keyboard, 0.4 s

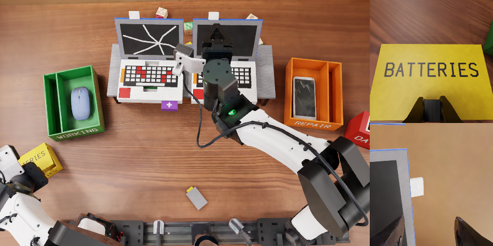R 64 644 434, 3 11 99, 1 -99 11, 45. L -433 823 131, -30 82 49, 84 -2 55, 14. Camera 902, -2 95 31, 100 2 0

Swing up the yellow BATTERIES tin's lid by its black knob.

R> x1 L> a8 r16 w13 k13 l9 x3
